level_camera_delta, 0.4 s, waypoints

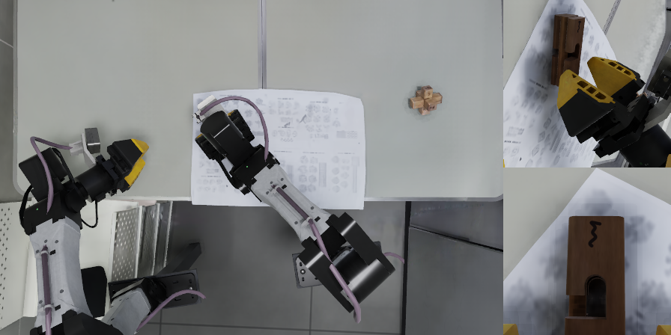R -81 942 132, -37 81 46, 80 3 60, 58. L -231 850 60, 69 49 53, 33 -87 38, 72. Camera 990, 0 100 4, 100 0 0

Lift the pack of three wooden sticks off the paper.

R509531493500502497501 L501501499500500500501
